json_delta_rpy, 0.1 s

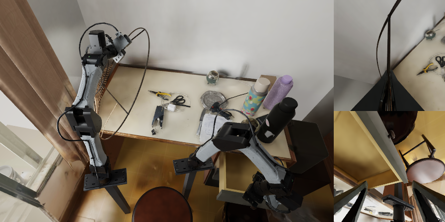R -189 -444 54, 24 3 -97, -63 77 -13, 93. L 485 46 432, 77 -57 -28, -60 -53 -60, 6. Camera -388 -13 969, 62 -11 -78, -17 -98 0

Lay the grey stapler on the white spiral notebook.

{"right": {"position": {"x": 14.1, "y": 3.9, "z": 4.0}, "rotation": {"roll": -0.7, "pitch": 0.3, "yaw": 3.0}, "grip": 0.96}, "left": {"grip": 0.00}}
